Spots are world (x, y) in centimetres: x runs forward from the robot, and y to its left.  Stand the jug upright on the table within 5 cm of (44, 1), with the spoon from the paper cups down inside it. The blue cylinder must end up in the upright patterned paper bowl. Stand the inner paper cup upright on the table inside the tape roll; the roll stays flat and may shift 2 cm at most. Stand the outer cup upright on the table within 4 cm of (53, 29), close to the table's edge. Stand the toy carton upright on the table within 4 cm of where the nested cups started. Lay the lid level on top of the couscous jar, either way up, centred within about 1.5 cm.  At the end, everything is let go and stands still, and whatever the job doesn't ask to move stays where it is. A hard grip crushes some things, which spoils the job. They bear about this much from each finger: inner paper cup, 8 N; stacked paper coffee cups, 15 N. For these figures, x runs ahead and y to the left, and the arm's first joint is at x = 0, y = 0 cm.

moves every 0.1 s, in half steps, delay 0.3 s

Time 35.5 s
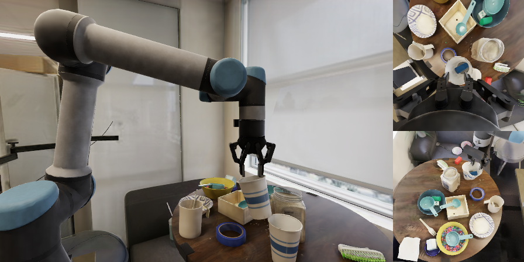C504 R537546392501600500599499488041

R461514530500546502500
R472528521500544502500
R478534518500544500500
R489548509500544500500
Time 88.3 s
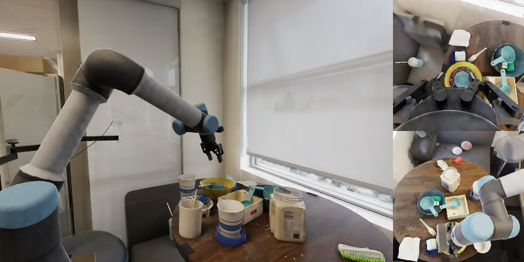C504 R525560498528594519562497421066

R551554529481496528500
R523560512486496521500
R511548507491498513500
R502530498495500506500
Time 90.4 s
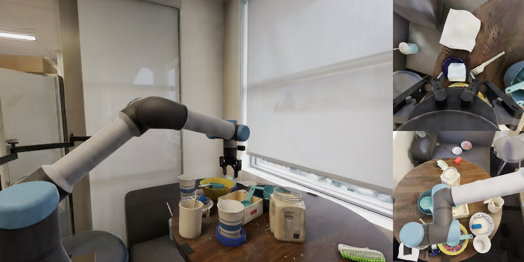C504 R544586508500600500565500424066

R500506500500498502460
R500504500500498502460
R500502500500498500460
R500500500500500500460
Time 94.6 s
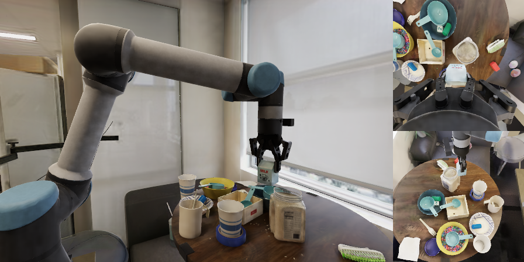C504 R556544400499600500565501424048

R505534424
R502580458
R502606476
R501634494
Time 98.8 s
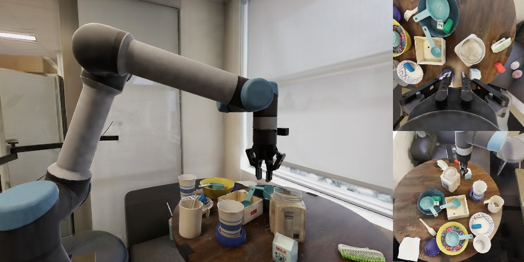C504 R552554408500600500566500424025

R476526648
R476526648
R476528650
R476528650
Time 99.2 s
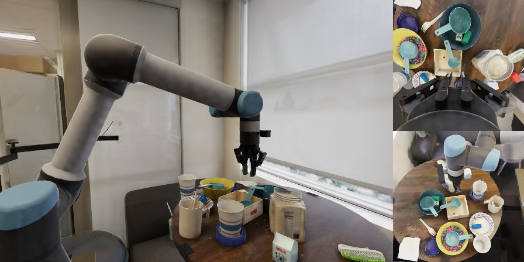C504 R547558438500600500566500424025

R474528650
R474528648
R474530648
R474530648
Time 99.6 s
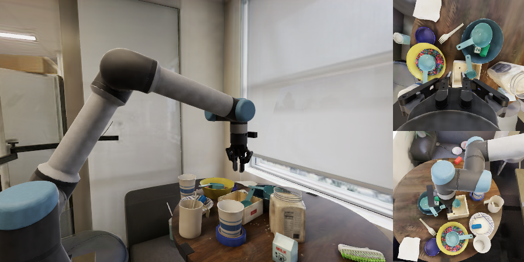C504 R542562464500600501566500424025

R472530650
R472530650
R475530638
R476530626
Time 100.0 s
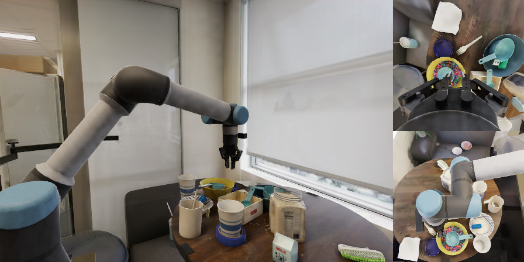C504 R539566487500600501566500424025

R481542595
R485554569
R491556533
R494548518
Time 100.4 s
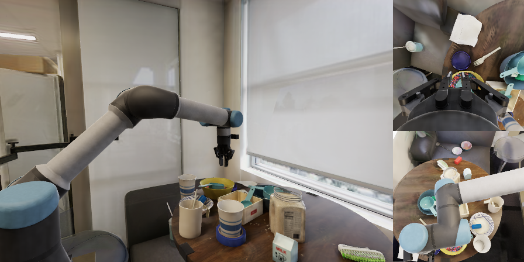C504 R534570513500600501566500424025

R497530506
R498518504
R496510502
R496510502
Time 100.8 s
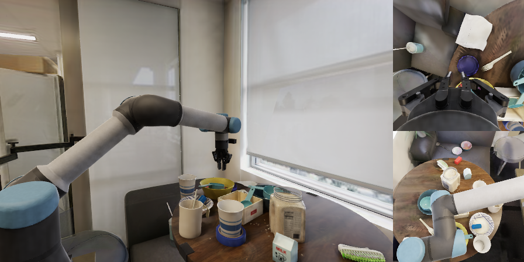C504 R533577517500600501566500424025

R496508502
R498506502
R498504502
R498504502
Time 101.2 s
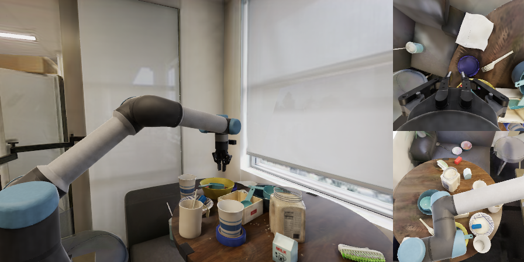C504 R533578517500600500566500424025

hold
hold
hold
hold
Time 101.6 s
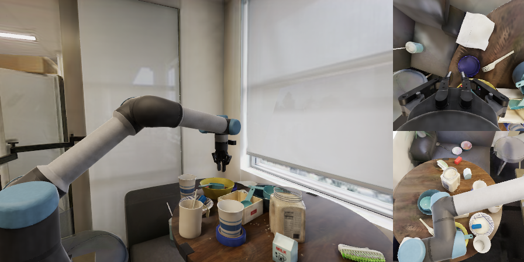C504 R533579518500600500566500425025

R504512498
R506524499
R512556499
R514580497
R512588497
R506578497
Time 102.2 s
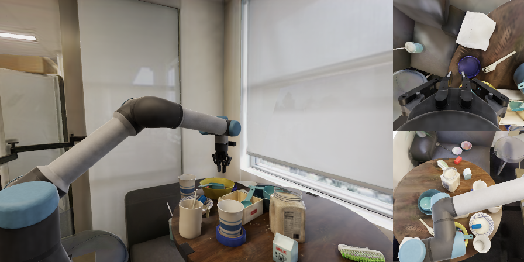C504 R533581518500600500566500425025

R502554496
R500540496
R500520496
R502512496
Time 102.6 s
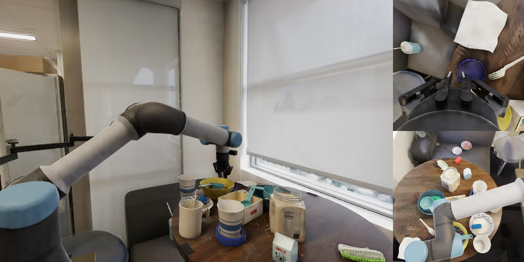C504 R535596518500600500566500425025

R502504496500500502475
R502504496500500502475
R502502496500500500476
R502502496500500500491
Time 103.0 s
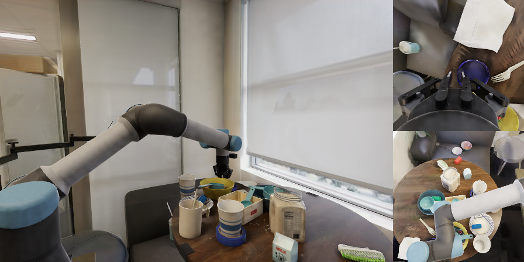C504 R535598518500600500566500425024

hold
hold
hold
hold
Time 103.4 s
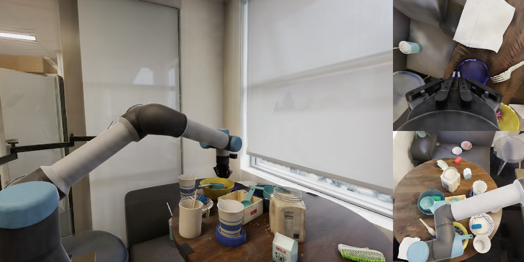C504 R535598518500600500566500425005

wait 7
R505490507
R511480513
R518454522
R520436526
R516408518
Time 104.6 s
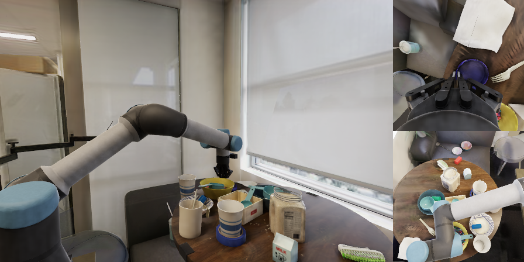C504 R535598518499600500566500425005

R509398507
R507406473
R513418449
R521434406
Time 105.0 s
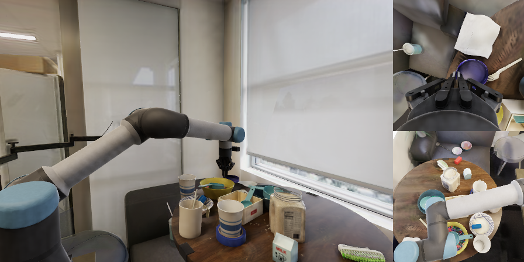C504 R539586521499600500566500425005

R527440382
R529444360
R532442358
R532442356
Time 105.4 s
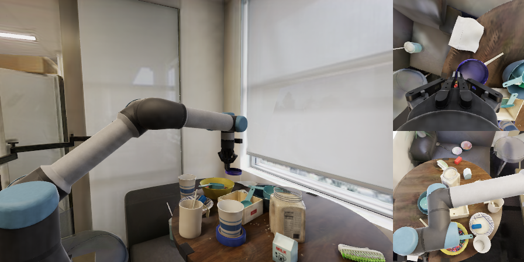C504 R541574510498600499566500425005

R532444356
R532444356
R532444358
R532444356
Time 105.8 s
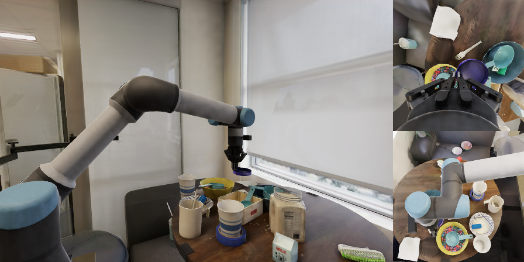C504 R547566481498600500566501425004

R530446356
R530446354
R530446356
R530446356
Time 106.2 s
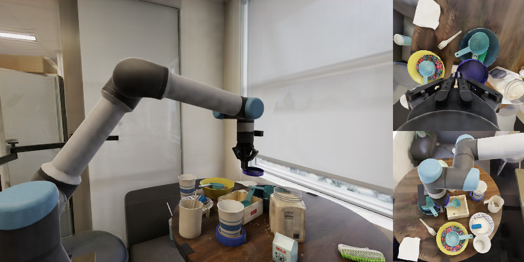C504 R552559458498600500566501425004

R528448356
R524454370
R521458383
R516484419
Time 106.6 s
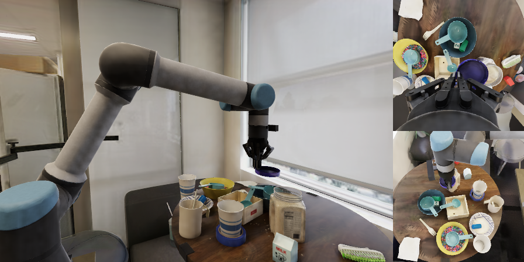C504 R557551432499600500566501425004

R512506439
R505524470
R502526484
R500514498
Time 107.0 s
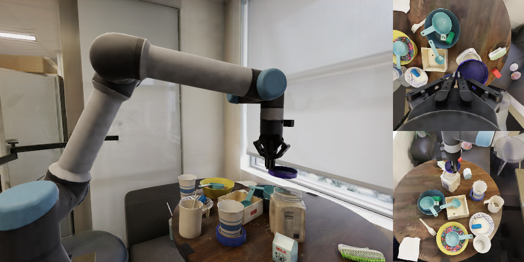C504 R561547413499600500566501425004

R500504500
hold
hold
hold
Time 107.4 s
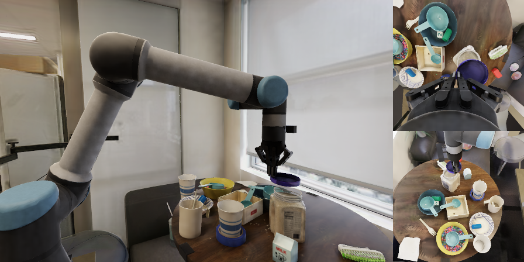C504 R561551410499600500566501425004

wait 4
R505504507
R513512511
R524526522
R531536529
R526538525
R517534516
R505526507
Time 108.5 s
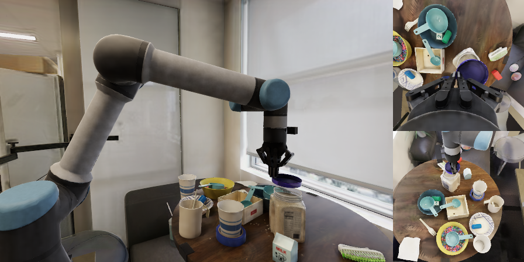C504 R564554412499600500566501425004

R501526506
R500518504
R500514504
R500508502
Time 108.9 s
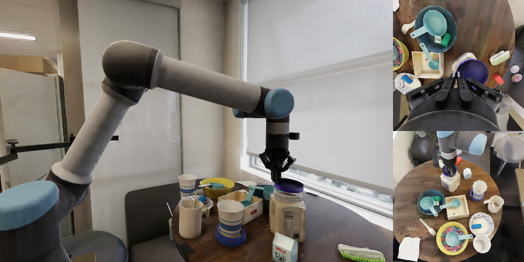C504 R567558414500600500566500425004

R500508502
R498506502
R498506502
R500504502
hold
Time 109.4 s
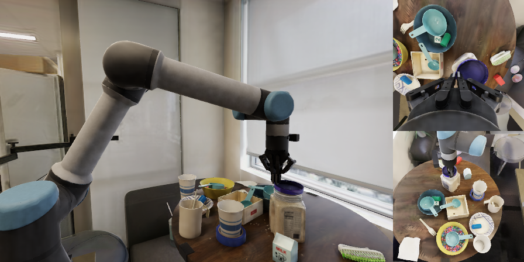C504 R567560414500600500566500425004

hold
R500500500500500500516
R500500500500500500516
R500500500500500500516
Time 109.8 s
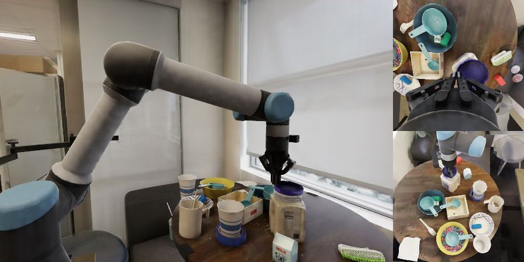C504 R567560415499600500566501425004

R500500500500500500505
hold
hold
hold
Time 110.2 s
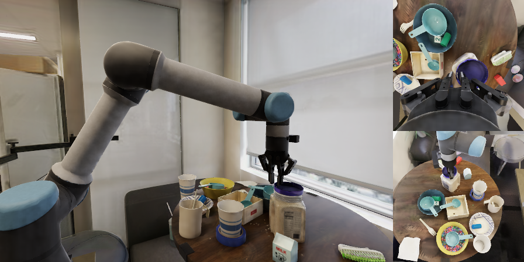C504 R567560415499600500566501425020

R500488500
R500476500
R498446500
R496424500
R476418502
R457428504
R421442509500500498540
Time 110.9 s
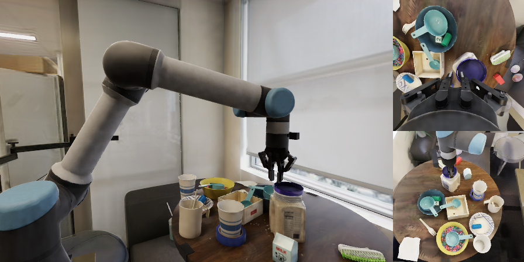C504 R566554414499600500566501425020

R401448511500500498540
R390456512500500498540
R401458511500500498540
R429470507500500498539
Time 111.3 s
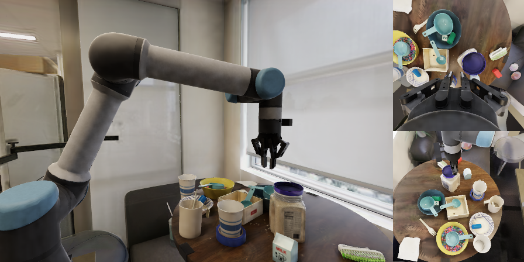C504 R555544416499600500566501425034

R451478503500500498527
R478488502500500500515
R490492501
R498496500
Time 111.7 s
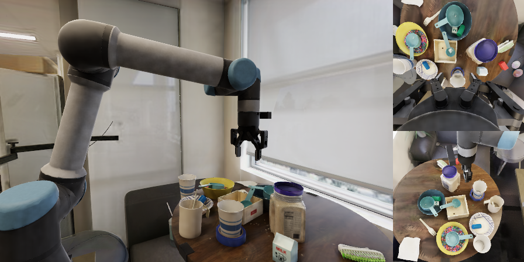C504 R541539417499600500566501425076

hold
hold
R500496500
hold
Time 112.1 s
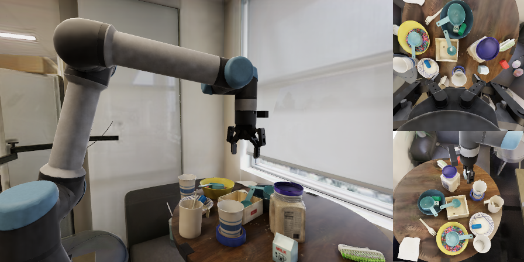C504 R539538417499600500566501425085

hold
hold
hold
hold
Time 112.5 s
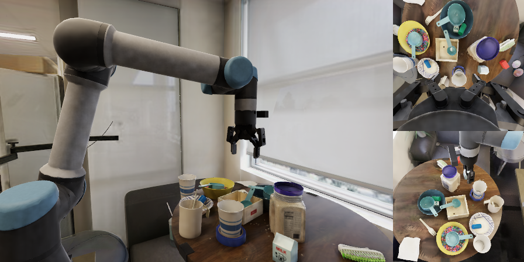C504 R539538417499600500566501425085

hold
hold
hold
hold
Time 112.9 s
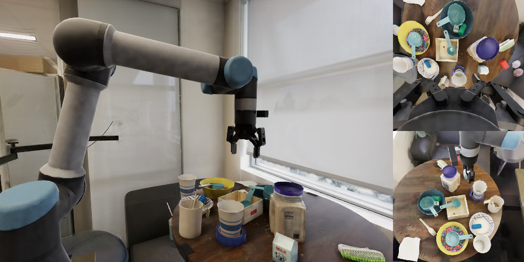C504 R539538417499600500566501425085

hold
hold
hold
hold
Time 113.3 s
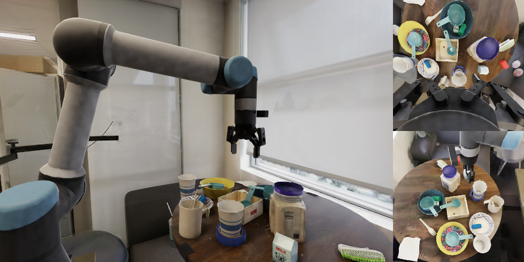C504 R539538417499600500566501425085

done
